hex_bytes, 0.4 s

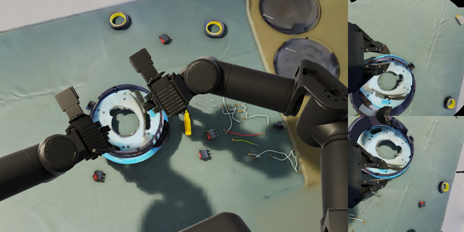R -52 981 372, -20 94 27, 82 1 58, 33. L -224 977 258, -15 96 25, 85 0 52, 33. Camera 1044, 0 95 31, 100 0 0

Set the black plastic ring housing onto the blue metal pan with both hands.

80A82A6357FC7FA7FEAB88017D962A800800800AB2
